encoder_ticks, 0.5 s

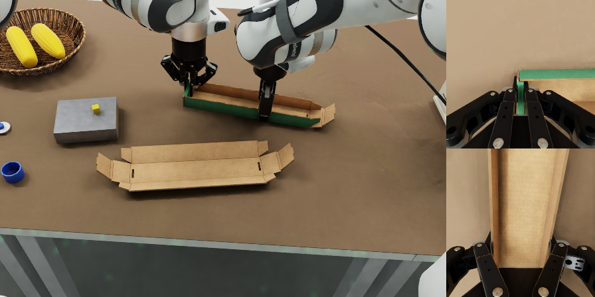R joints 21 18 4 -119 1 137 122, 518 -123 7, -1 0 -100, -99 11 1, 65. L joints -14 29 -22 -102 14 127 -27, 563 57 16, 1 1 -100, -20 -98 -1, 10. Camera -246 -17 721, 66 -1 -75, 3 -100 4
2291,2258,2096,689,2059,3603,3441,65,1884,2382,1800,889,2207,3493,1737,10

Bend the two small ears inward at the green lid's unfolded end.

2285,2190,2088,675,2062,3551,3431,77,1886,2382,1800,889,2205,3493,1745,0
